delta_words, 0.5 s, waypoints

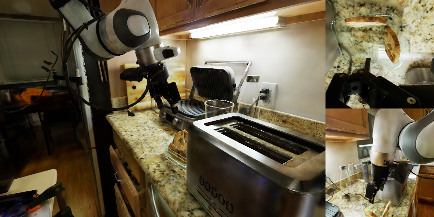R 15 180 540, 26 96 7, -52 8 85, 88. Camera 351, -1 30 95, 100 2 0

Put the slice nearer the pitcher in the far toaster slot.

R right 19 down 13 away 11 tipaway 0
